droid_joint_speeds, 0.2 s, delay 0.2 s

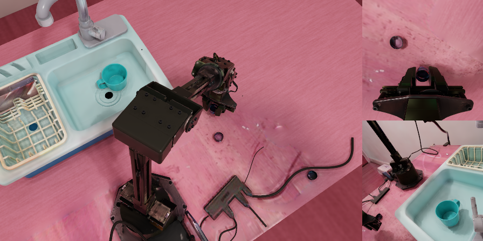R joints -64 9 29 0 53 0, 123 -254 42, -1 2 -100, 90 43 0, 20. Camera -123 2 723, 35 -23 -91, -55 -84 0

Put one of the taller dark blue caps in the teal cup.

[0.24, -0.22, -0.13, 0.01, 0.38, 0.48, 0.87]
